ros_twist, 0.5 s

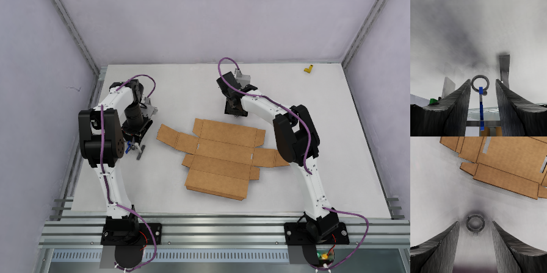R 482 -73 21, 57 -13 -81, -21 -98 1, 39. L 333 332 33, -14 6 -99, -40 -92 0, 30. Camera -167 21 946, 50 4 -87, 0 -100 -4

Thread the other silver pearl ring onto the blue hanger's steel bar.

right_twist: {linear: {x: 0.000, y: 0.000, z: 0.000}, angular: {x: 0.00, y: 0.00, z: 0.00}}
right_gripper: {position: 0.040}
left_twist: {linear: {x: 0.053, y: -0.020, z: 0.034}, angular: {x: 0.00, y: -0.01, z: 0.00}}
left_gripper: {position: 0.030}
